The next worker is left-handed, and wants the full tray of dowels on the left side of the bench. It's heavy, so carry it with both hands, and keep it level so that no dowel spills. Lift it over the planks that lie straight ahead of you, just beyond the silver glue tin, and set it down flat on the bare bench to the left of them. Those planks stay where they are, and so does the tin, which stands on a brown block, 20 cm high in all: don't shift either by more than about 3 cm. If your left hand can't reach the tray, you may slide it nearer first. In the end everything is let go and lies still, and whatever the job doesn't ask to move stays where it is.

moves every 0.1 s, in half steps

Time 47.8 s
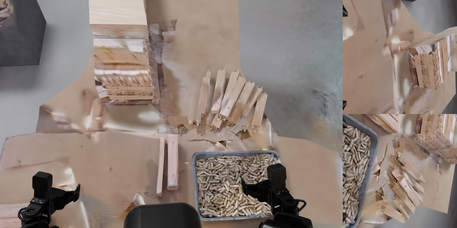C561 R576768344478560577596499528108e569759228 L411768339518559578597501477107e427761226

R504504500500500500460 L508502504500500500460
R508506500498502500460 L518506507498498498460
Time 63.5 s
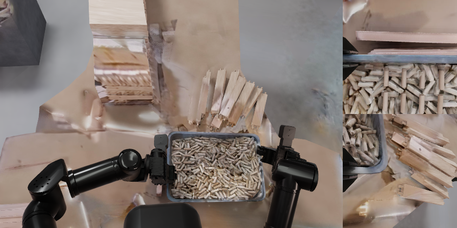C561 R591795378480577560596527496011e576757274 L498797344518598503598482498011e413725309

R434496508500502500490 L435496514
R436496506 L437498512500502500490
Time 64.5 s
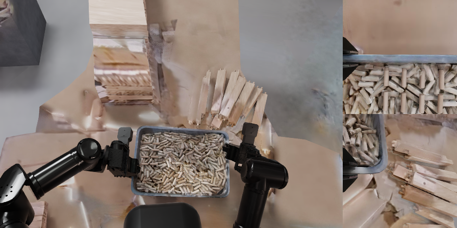C561 R559794381483577561596527492011e556761275 L465796351518598502598482494011e394717302

R436500506 L436500510498500500490
R430500506500502500490 L431500512
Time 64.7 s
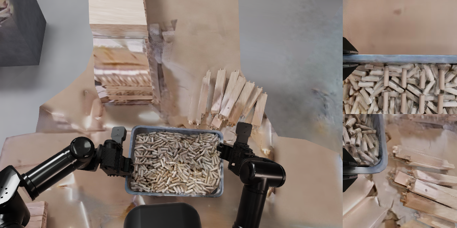C561 R553794381484578561596527492011e556761274 L459796352518598502598482493011e392716300

R434500506 L435498512498502500490
R434500506498502502490 L434498510
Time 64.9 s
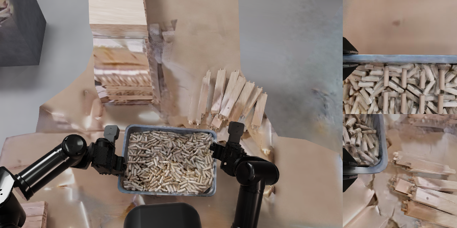C561 R548794382484578561596527491011e556761274 L454796353518598501598482493011e390715299

R428500508 L430498510
R432498508 L434498510
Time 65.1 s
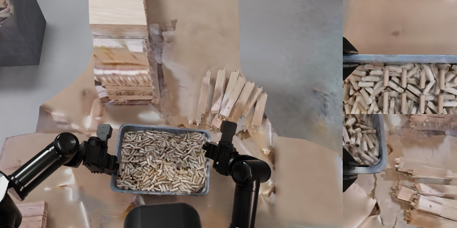C561 R541794382484578560596527490011e555761274 L447796354518598501598482492011e388713298

R434498508 L434498510498500498490
R428496508 L431498512
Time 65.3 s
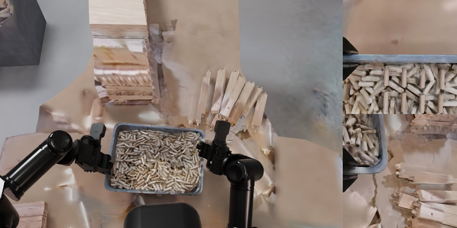C561 R534794383484578560596527490011e554761275 L439796355519598501598481492011e387712297

R432496508500500500490 L434498510
R432496508 L434498510498500500490e496500494
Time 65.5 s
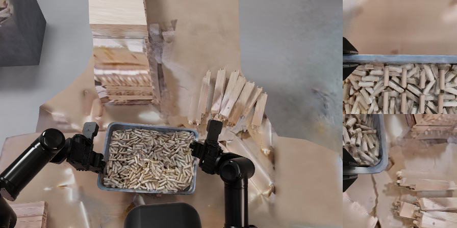C561 R527794383485578560596527489011e554761275 L433796356519598500598481491011e386711297

R428498508498502500490 L428496510e498500498
R432498508 L436498508
